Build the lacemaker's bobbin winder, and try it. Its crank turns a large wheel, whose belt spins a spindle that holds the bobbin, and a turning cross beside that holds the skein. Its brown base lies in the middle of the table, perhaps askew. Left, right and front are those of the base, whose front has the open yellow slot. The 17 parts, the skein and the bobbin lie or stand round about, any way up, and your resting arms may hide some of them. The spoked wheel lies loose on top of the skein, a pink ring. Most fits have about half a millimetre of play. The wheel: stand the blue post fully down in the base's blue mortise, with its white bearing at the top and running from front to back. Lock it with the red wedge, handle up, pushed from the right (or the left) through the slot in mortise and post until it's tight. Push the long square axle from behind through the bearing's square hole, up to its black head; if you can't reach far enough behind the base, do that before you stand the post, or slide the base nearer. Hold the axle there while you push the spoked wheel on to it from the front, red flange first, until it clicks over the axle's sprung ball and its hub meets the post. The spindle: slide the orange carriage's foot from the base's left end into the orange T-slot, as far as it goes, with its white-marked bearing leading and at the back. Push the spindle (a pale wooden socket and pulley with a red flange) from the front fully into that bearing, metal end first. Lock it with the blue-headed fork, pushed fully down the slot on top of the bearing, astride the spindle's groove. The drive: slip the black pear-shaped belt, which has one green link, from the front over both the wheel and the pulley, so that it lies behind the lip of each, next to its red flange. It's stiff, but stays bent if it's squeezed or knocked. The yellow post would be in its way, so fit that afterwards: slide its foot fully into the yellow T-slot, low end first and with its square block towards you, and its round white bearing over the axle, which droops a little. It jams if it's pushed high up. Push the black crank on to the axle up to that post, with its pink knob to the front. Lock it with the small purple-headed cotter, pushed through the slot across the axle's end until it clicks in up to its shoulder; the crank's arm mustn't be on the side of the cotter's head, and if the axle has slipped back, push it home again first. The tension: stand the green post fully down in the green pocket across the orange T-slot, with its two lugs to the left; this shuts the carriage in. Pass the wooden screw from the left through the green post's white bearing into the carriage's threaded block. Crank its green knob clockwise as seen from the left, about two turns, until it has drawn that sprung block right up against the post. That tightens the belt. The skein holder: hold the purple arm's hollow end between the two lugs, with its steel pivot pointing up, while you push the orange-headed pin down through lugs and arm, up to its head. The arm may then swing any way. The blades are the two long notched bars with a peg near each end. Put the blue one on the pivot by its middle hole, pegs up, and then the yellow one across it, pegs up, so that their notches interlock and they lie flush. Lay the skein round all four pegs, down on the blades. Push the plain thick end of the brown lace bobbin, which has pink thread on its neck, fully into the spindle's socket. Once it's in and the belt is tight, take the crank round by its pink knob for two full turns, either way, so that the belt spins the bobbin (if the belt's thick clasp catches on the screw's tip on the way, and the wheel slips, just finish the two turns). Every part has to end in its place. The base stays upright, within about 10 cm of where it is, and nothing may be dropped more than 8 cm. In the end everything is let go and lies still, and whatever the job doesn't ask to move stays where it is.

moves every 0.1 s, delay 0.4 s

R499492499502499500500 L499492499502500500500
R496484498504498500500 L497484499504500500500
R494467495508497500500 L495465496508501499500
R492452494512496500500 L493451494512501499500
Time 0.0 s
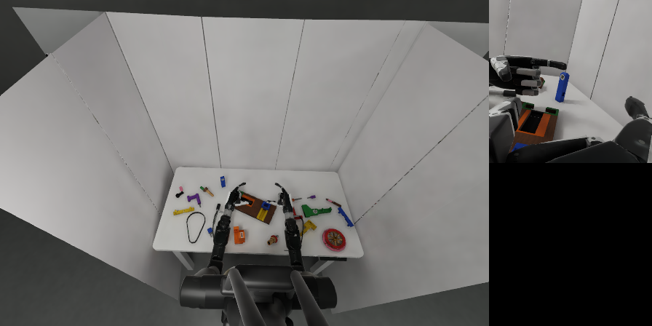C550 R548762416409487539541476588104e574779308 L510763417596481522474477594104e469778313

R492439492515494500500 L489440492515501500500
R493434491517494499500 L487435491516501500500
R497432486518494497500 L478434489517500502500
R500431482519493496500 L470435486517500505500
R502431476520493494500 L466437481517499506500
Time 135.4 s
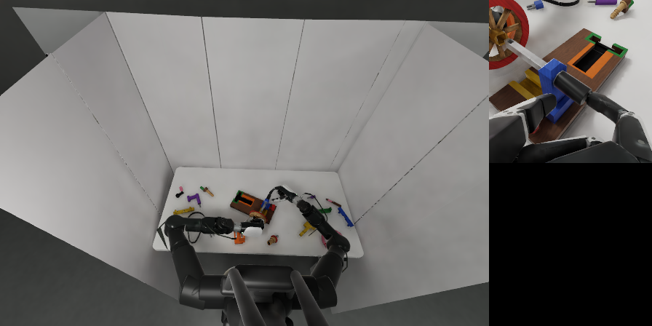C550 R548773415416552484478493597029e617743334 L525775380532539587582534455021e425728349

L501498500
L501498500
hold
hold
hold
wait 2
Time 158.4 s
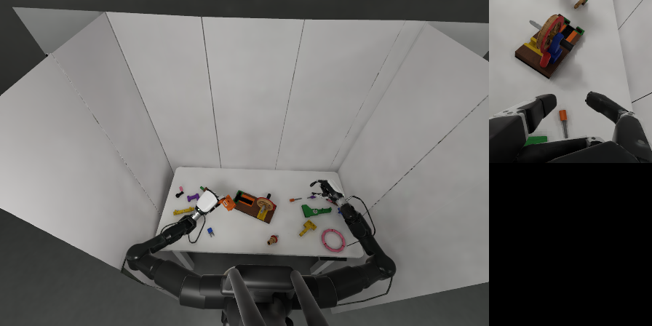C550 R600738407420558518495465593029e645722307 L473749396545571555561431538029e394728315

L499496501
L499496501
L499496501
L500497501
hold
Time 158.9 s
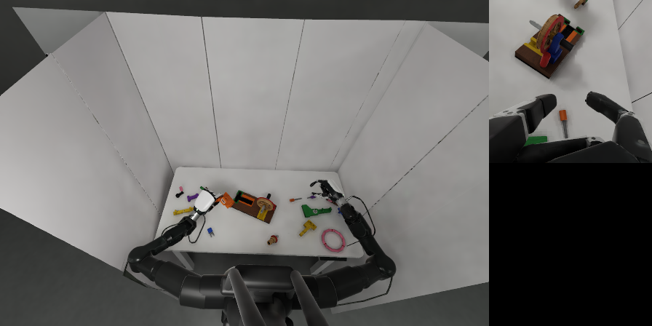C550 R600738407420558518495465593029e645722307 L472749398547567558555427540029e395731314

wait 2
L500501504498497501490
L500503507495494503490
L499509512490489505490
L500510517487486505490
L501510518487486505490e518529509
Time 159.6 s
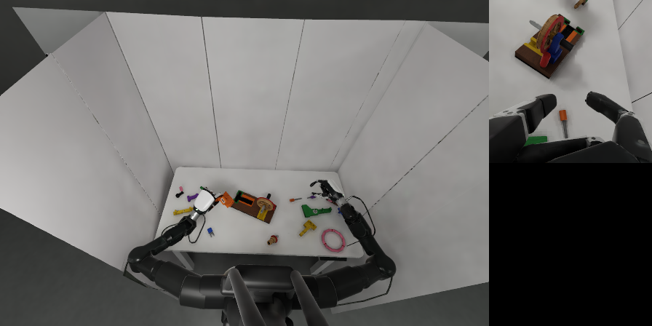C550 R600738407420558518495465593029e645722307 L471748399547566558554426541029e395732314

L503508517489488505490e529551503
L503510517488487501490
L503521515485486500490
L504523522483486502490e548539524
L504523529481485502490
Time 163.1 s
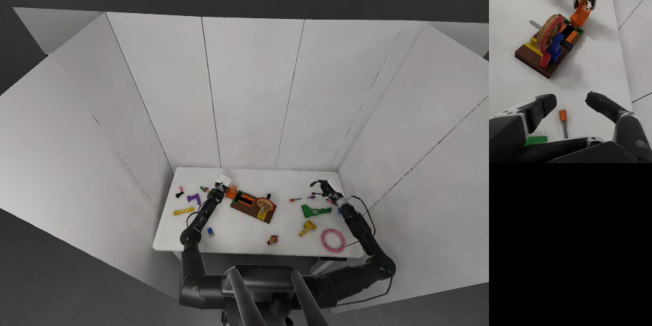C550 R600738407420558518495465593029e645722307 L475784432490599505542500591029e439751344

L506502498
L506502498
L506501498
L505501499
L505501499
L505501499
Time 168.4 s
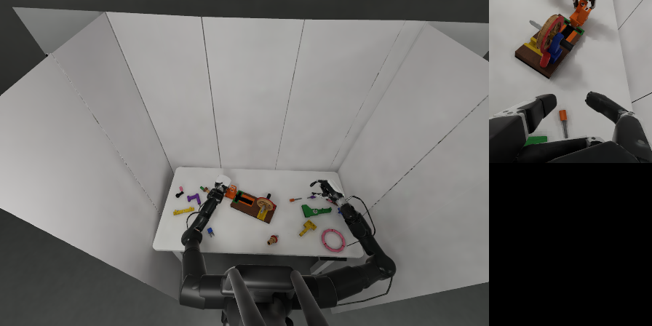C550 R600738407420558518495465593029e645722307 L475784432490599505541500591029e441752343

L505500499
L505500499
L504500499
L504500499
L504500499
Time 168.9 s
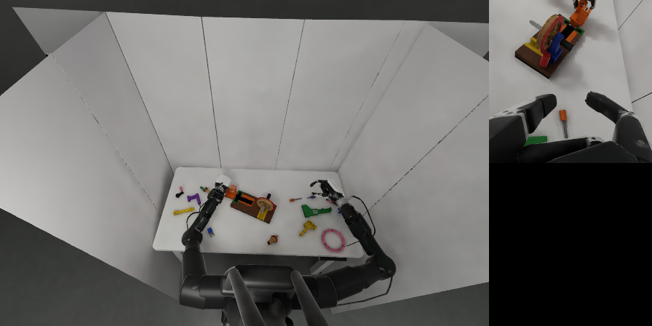C550 R600738407420558518495465593029e645722307 L475784432490599505541500591029e441752343

L503500499
L503500499
L503500499
L503500500
L503501500
L502501500
L502501499
L502501499
L502501499
L502501499
L502501500
L502501500
L498500501
L495500502
L492500503
L490500504
L488500505
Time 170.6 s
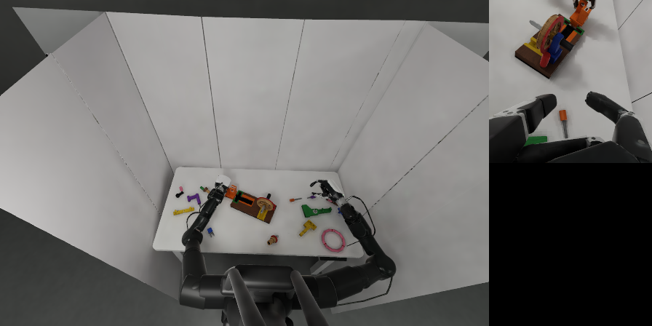C550 R600738407420558518495465593029e645722307 L475784432491599505541500591029e441752343

L488500505
L487501505
L489501503
L490501502501497502490
L489501502501497502490
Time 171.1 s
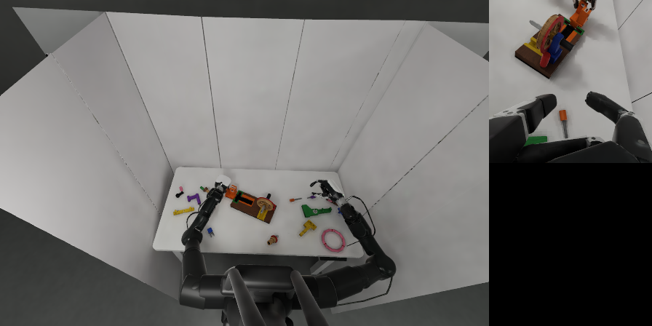C550 R600738407420558518495465593029e645722307 L475784432493600504543500590029e441752343

L487500502501497502490
L486499503501497503490
L485499503501497503490
L485499503500497502490
L485499503500497502490
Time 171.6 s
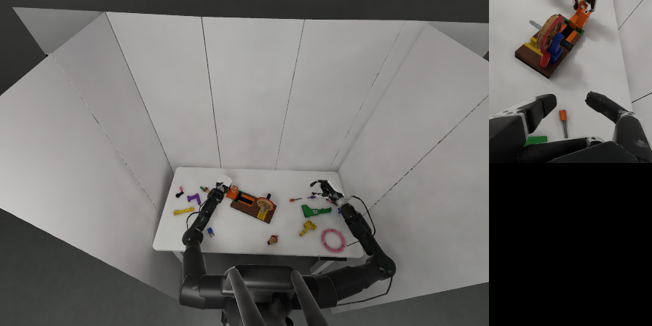C550 R600738407420558518495465593029e645722307 L477785432494600504544500590029e442752344

L487499503501497502490
L489500502
L493501501
L497500500
hold
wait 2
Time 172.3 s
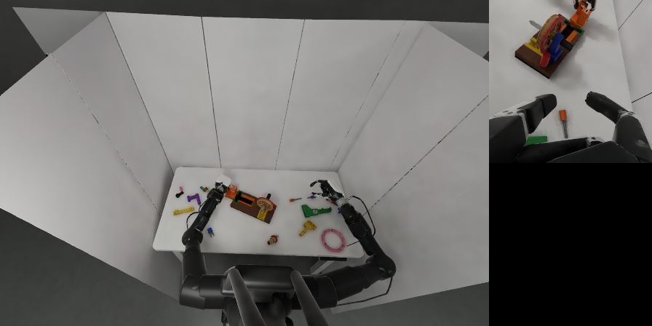C550 R600738407420558518495465593029e645722307 L475785432492600504543500591029e441752343

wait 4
L499498501
L499497501501500498490
L501498500
L502500498
L506501497
L507501498
L508502498
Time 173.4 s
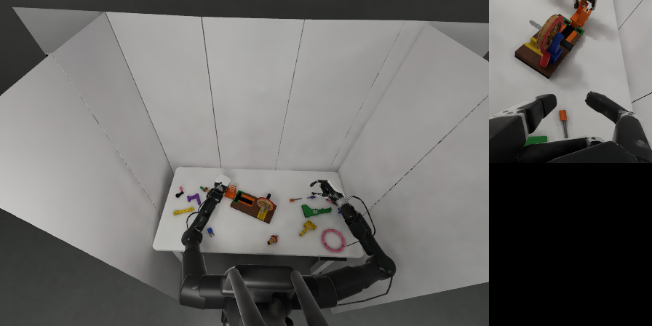C550 R600738407420558518495465593029e645722307 L474784433492600505542499591029e441752343

L508502498499502499490
L507502498
L504502499
L504502499
L504502498
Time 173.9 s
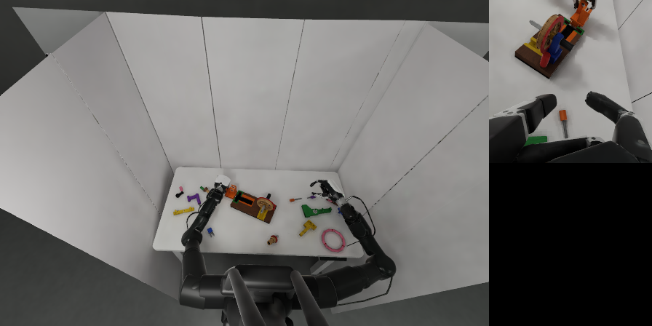C550 R600738407420558518495465593029e645722307 L475784432493600505541498591029e441752343

L504502498
L504501499
L504501499
L503500499
hold
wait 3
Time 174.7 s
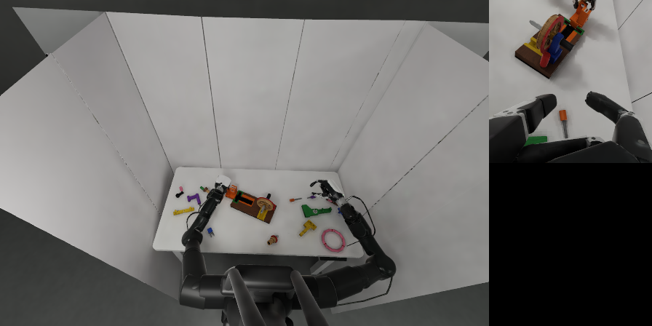C550 R600738407420558518495465593029e645722307 L476785432494600505542498591029e441752343

L501499501
L502499501500502500490
L505500500
L505500498
L506500498
L507500498
L507500499
L506500499
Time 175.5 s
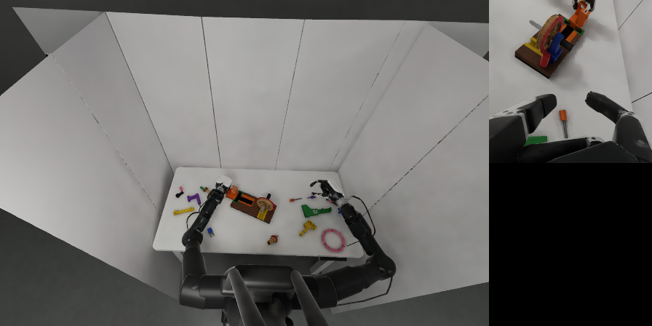C550 R600738407420558518495465593029e645722307 L477785431494600504544499590029e441753343

L505499499
L503499499
hold
hold
hold
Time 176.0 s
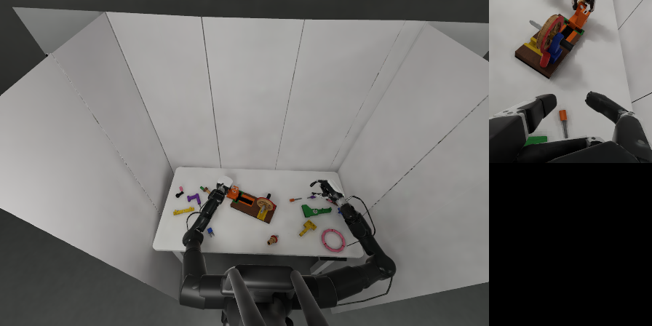C550 R600738407420558518495465593029e645722307 L478785431494600505544499590029e442753343

L502500499
L503501498
L505501497
L508500497
L508500498
L507500498
L505500498
L502500499e506504499
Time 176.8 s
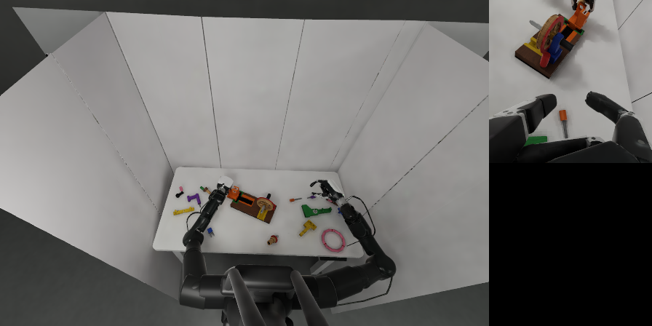C550 R600738407420558518495465593029e645722307 L479785430494600505543498590029e442753342

Le506503499
hold
hold
hold
hold
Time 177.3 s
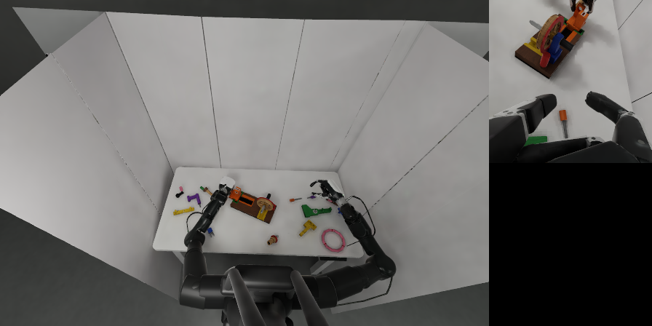C550 R600738407420558518495465593029e645722307 L482785429494600505544499590029e444754342

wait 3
L500501500
L502501499
L505500498
L507500497
L508500497
L508500497
L508500497
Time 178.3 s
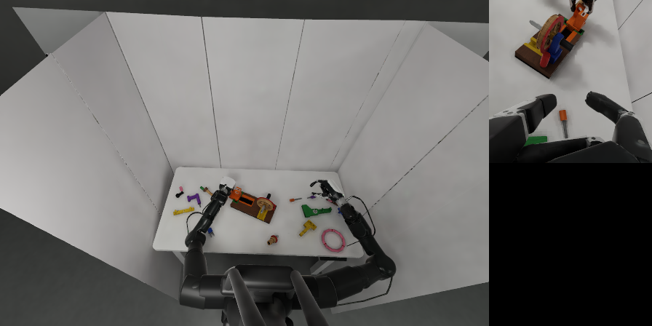C550 R600738407420558518495465593029e645722307 L483785429494600505545499590029e445755342

L506500498e508505499
L505501498e508504499
L506501498
L505501499
L505500499
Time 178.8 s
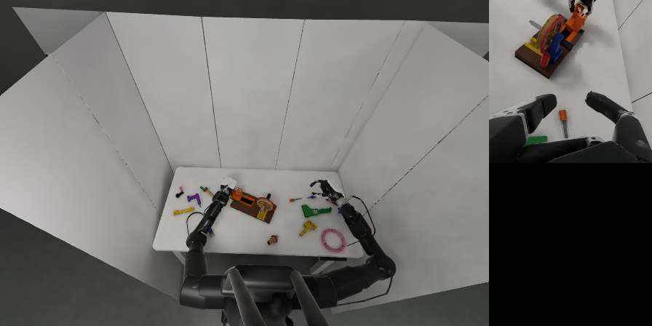C550 R600738407420558518495465593029e645722307 L484785428494600505544498590029e446756342

L504501499
L504501499
L503500499
L503500499
L502500499
hold
L497500501
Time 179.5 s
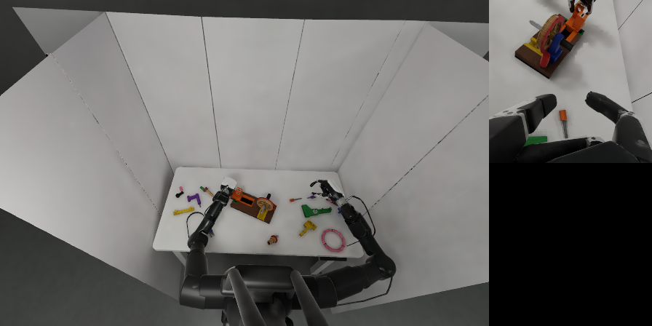C550 R600738407420558518495465593029e645722307 L484785428494600505543499590029e447757341

L497500501
L497500501
L498500501
L498500501
hold
L499500500500500500519
L500500500500500500519
L500499501500500500515
L500500500500500501505
hold
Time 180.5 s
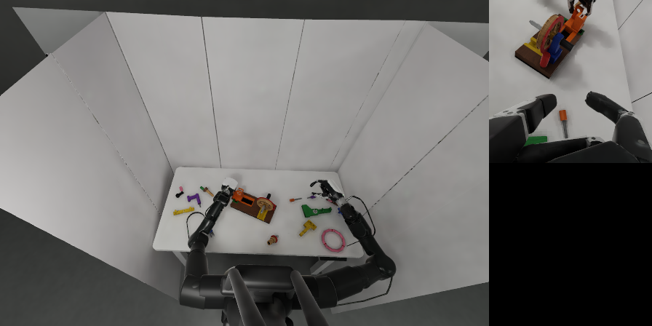C550 R600738407420558518495465593029e645722307 L486785427494600504545499590029e448757341

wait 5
L496497501
L493495503
L486490506499500499500
L482486508
L478486511500498495500
L480489511500497490500
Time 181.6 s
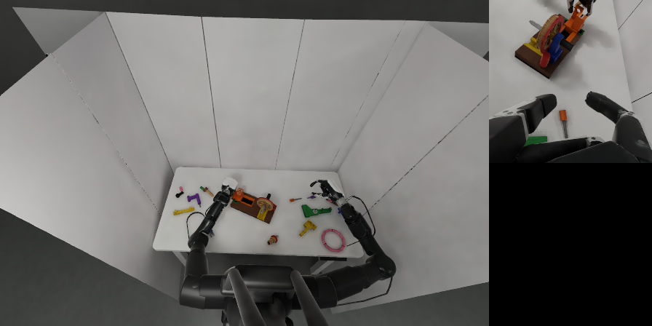C550 R600738407420558518495465593029e645722307 L486784428494600505545498589037e447757341

L485500509499495480500
L490511508498494472500
L491520506497493468500
L492527503496492467500
L494525503496493468460
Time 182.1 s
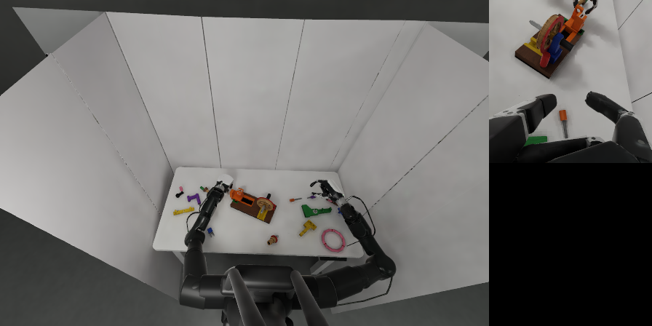C550 R600738407420558518495465593029e645722307 L481779431506600503544494590037e444754343

L498523503496494470460
L503519500496495478492
L506516497497497485500
L509508497499499492500
L507504497499499496500
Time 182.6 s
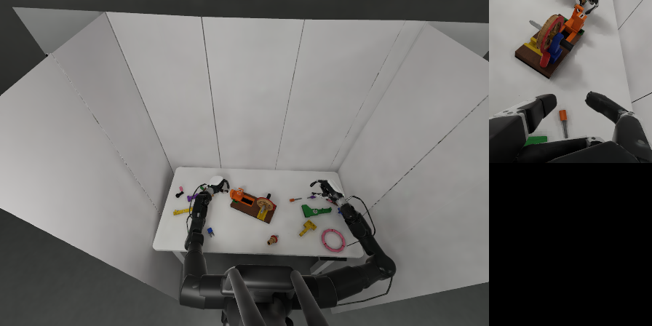C550 R600738407420558518495465593029e645722307 L479785435557582502528478594006e444757340

L504501498e496501497
L502501498e495500498
L500504498
L496502500
L497502500
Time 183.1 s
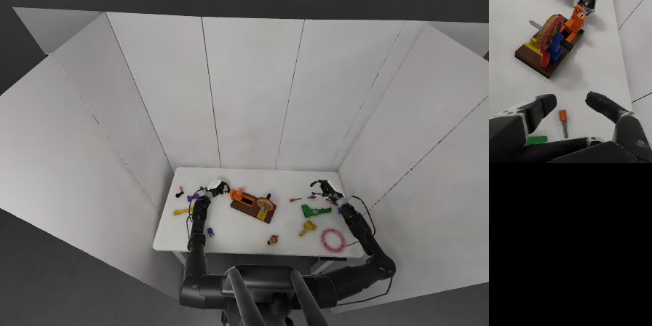C550 R600738407420558518495465593029e645722307 L481789435572570501520477595000e446758340

L498501500
hold
hold
L502501498
L504502497500500501500
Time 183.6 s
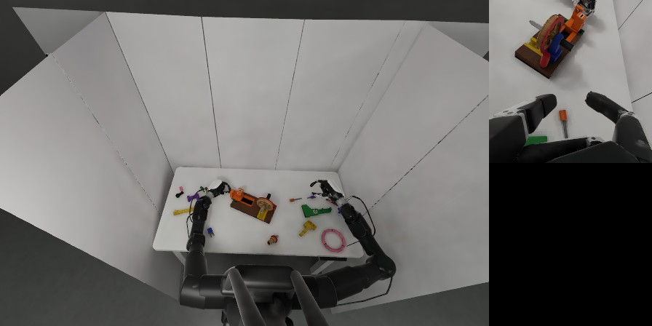C550 R600738407420558518495465593029e645722307 L482789434572569501520477595000e445758340

L508502496
L511502495
L514502494
L515502494499502500500
L515502494e500503497
L515502494e499503496
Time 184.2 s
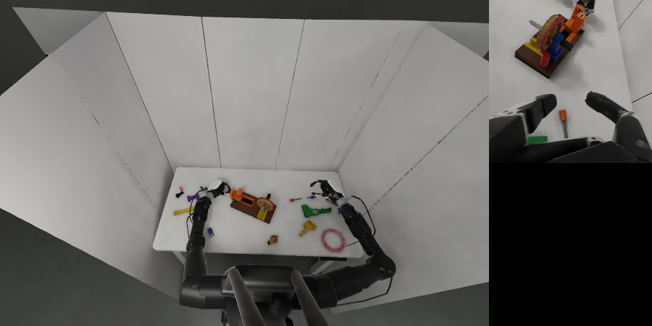C550 R600738407420558518495465593029e645722307 L482789434572570502519477596000e445759338

L513502494
L512501494
L513501494
L515501494
L516501494
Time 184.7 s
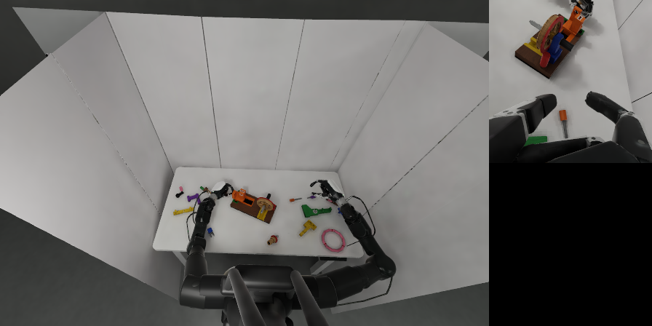C550 R600738407420558518495465593029e645722307 L488790431571570501521478595000e446761336

L516501494500502499500
L516501494
L515501494
L515501494
L515501494
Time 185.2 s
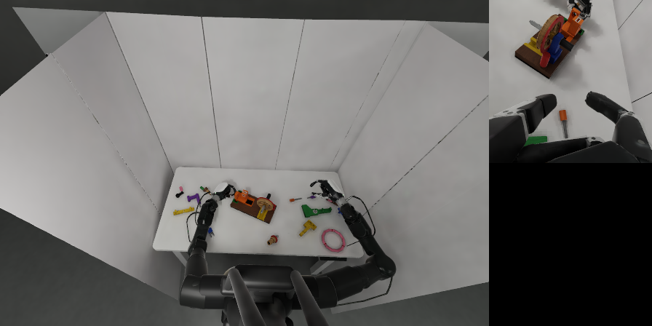C550 R600738407420558518495465593029e645722307 L492790429572570501520478595000e447763334

L515501494
L514501494
L511501495
L510501496
L510501497
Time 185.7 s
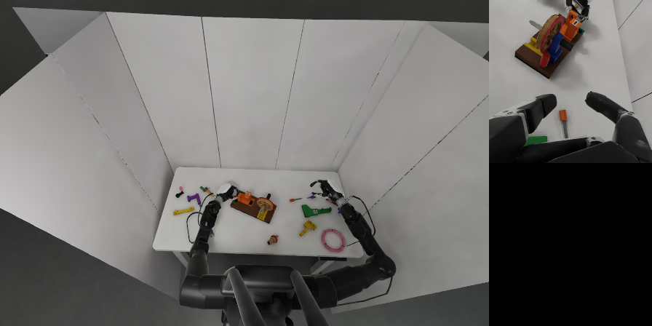C550 R600738407420558518495465593029e645722307 L498790427572569500521478595000e449765333

L511501496
L511500496
L510500496
L509500497
L509500497
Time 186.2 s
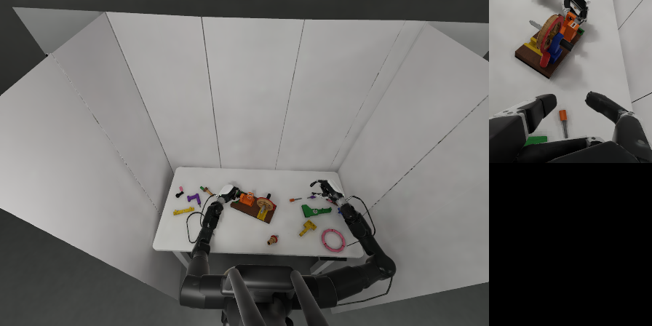C550 R600738407420558518495465593029e645722307 L501790425572569500521478595000e451767332

L509500497
L508500497
L508500497
L508500497
L508501497
L507501497
L507501497
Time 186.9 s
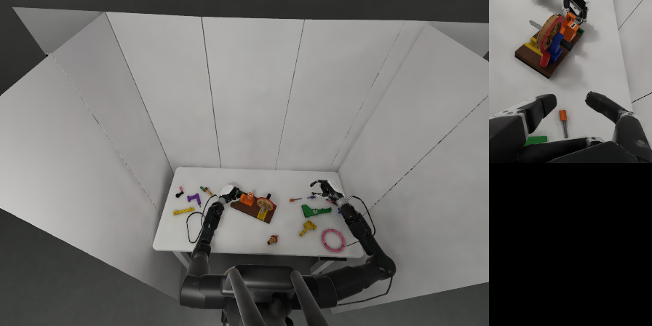C550 R600738407420558518495465593029e645722307 L501790425572570502519478596000e452767331

L507500497
L507501497
L507501497
L506500498
L507500497
L507500497
L507501497
L506501497
L497499501
L488498506500501500500
L482497508501500500500
L476498510501498501500
L471495507501496502500
L467491503502496503500
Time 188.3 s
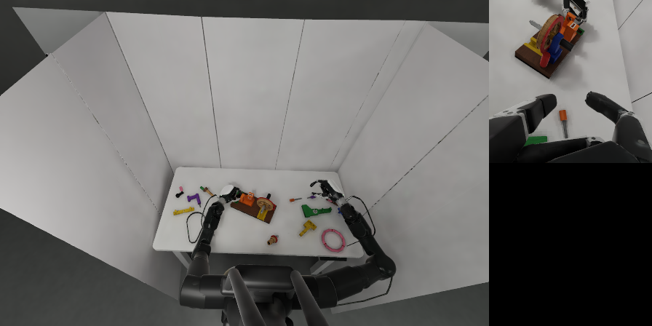C550 R600738407420558518495465593029e645722307 L501790425572569501520478595000e451767331

L452480499505495504500
L438474495507494506500
L423469493509493508500
L418466491510494509500
L415465490510494509500
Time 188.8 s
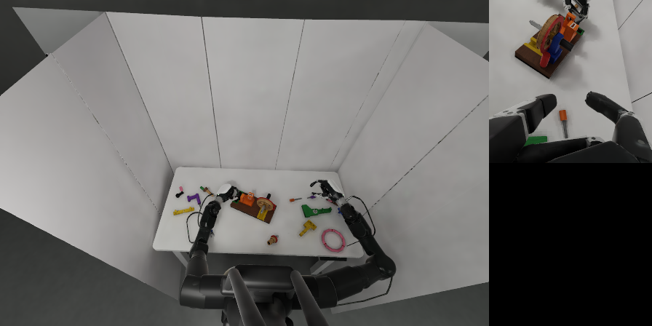C550 R600738407420558518495465593029e645722307 L496788426571571501522476594000e447766331

L415464489510493510500
L419465490510493509500
L425466490510494508500
L441476493507494507500
L456483496504495505500
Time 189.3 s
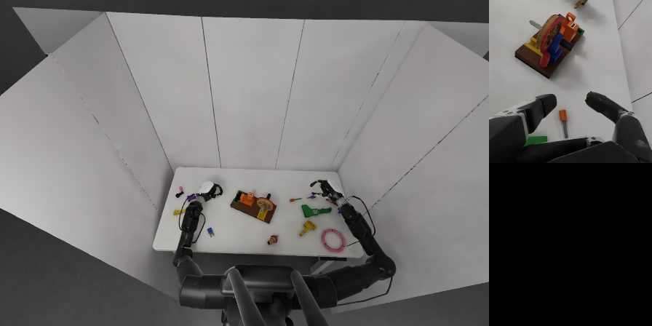C550 R600738407420558518495465593029e645722307 L467773422563576516520464591000e429764323

L474489498502497503500e484489494
L484493500502498501500e489492496
L488496501501497501500
L489496501501497501500
L490496501
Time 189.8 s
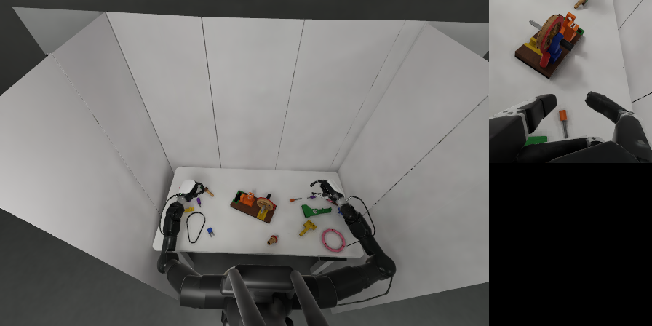C550 R600738407420558518495465593029e645722307 L444763419555579527519456588000e416759317

L490495502
L492496501
L495497501
L497497501
L498499501
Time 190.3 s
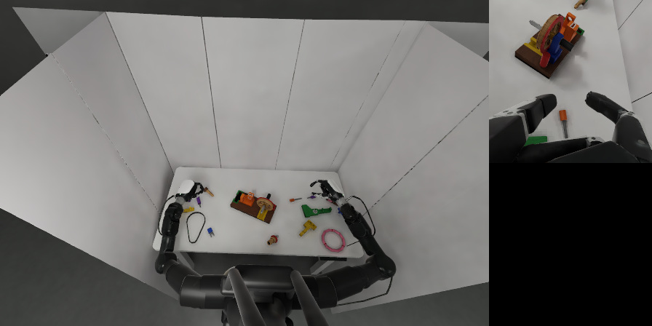C550 R600738407420558518495465593029e645722307 L442763419555579528519455588000e414758316

hold
hold
hold
R496501497503500502526
R492502493506501503526
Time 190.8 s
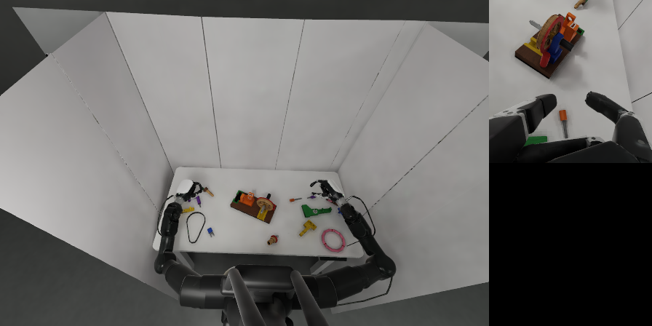C550 R600738407420558518495465593029e645722306 L441762419554579529518455588000e413757316

R487504482512504506514
R481506472518505509505
R474510459519507509500
R471513451519510509500
R465515444515510506500e484548456
R462516441512510504500e479548455
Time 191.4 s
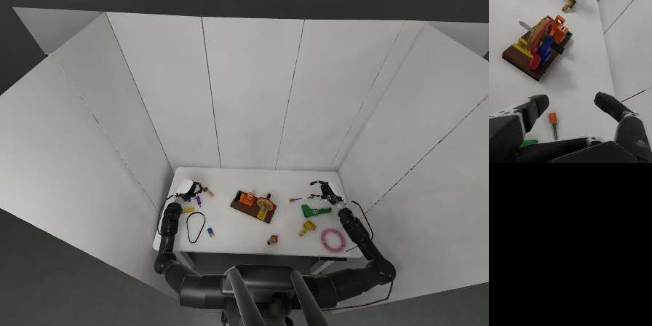C550 R598736405420551531502450587047e644727302 L441762419554579529518455587000e413757316

R461515440508509500500
R461516441504508496500
R463518446500506493500
R465519451498505491500e472530460
R468521458496504489500e456538446
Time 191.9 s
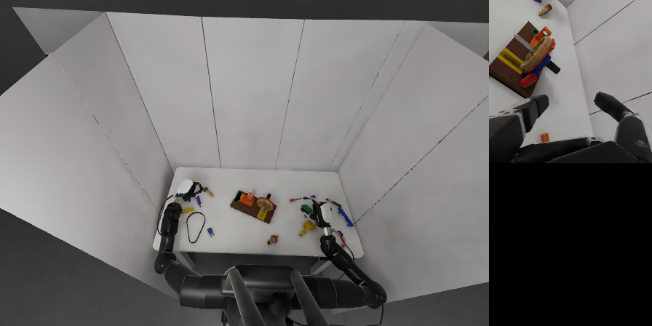C550 R582740383427534559516425564047e638746284 L441762419554579529518455587000e413757316

R471525462494504490500
R476530465493505488500
R474534465492504486500e452517448
R471543468491503484500e453512453
R469549470490502483500
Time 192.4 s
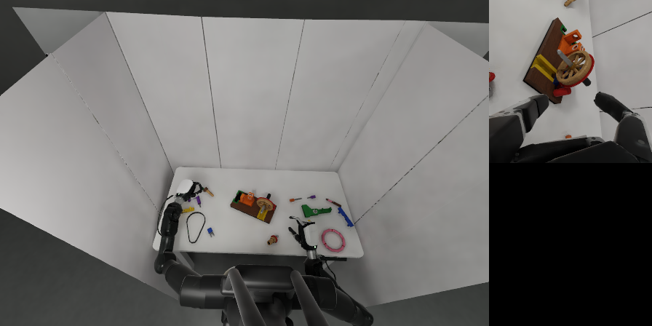C550 R564748360441547566503420560047e624760266 L441762419554579529518455587000e413757316

R470554478491501484500
R472556485492500486500e456506474
R478547497494500491500e459508484
R486538506495501496500
R494523510498501498500
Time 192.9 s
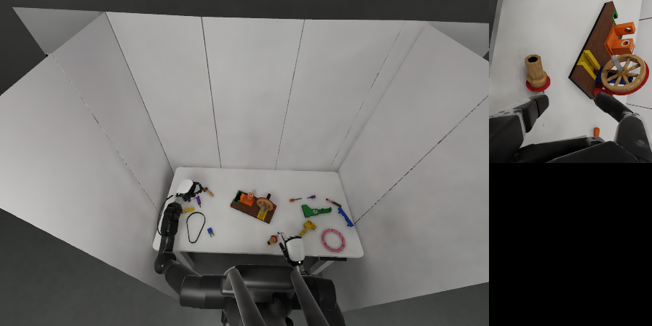C550 R551765346465568564482428567047e603768247 L441762419554579529518455587000e413757316

R497512510e478506499
R499503506e481503495
R501500503
hold
hold
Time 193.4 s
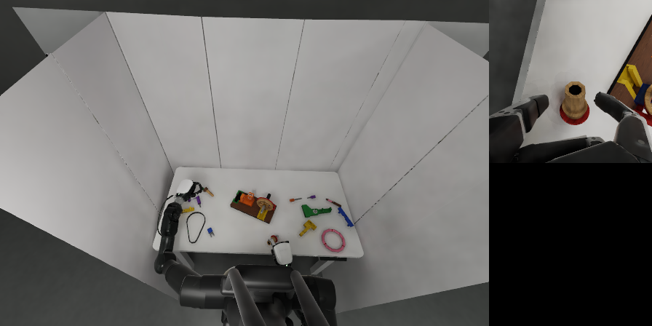C550 R543784346473577557473437573047e590771242 L441762419554579529518455587000e413757316

hold
R500502502
R499504504501501500500
R498506505e483502498
R498506506e481503498
R499506505
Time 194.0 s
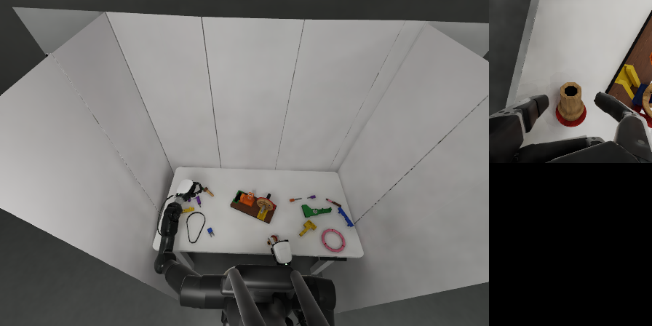C550 R543784347473577558474436573047e585772242 L441762419554579529518455587000e413757316

R500504504
R499503504
R498503504
R498502503e492502501
R499500502e493501499
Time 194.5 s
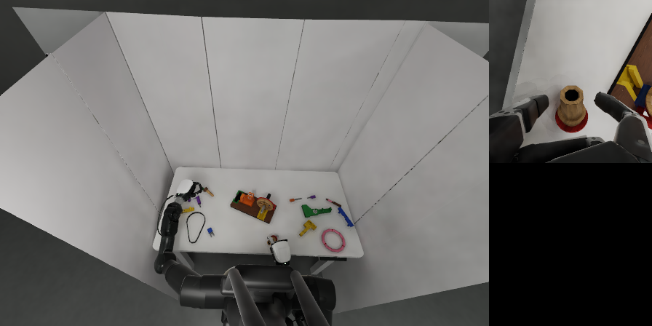C550 R542787349473577559475436572047e580773242 L441762419554579529518455587000e413757316

hold
hold
hold
hold
R500500501500500500489
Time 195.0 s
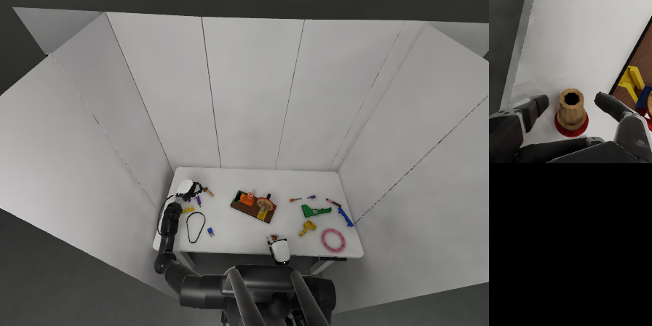C550 R542788350473576559475436572047e579774242 L441762419554579529518455587000e413757316

R500500502500500500489
R500501503500500500481
R500502503500499500486
R500501502500499500473
R500500502500500500477
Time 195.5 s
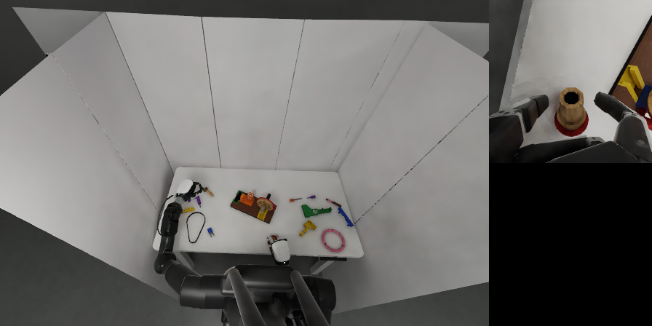C550 R542788350473576559475436572044e578774242 L441762419554579529518455587000e413757316

R500499501500500500481
R500499501500500500481
R500499501501500500481
hold
hold
